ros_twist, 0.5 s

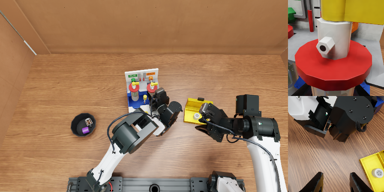R 214 -166 240, 30 60 -74, 87 -49 -4, 32. L 432 18 98, 89 45 -10, 45 -89 1, 38. Camera -18 47 923, 46 1 -89, 1 -100 -1

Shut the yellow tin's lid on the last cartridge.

right_twist: {linear: {x: 0.000, y: 0.000, z: 0.000}, angular: {x: 0.00, y: 0.00, z: 0.00}}
right_gripper: {position: 0.032}
left_twist: {linear: {x: 0.024, y: 0.004, z: 0.000}, angular: {x: 0.00, y: 0.00, z: 0.00}}
left_gripper: {position: 0.028}
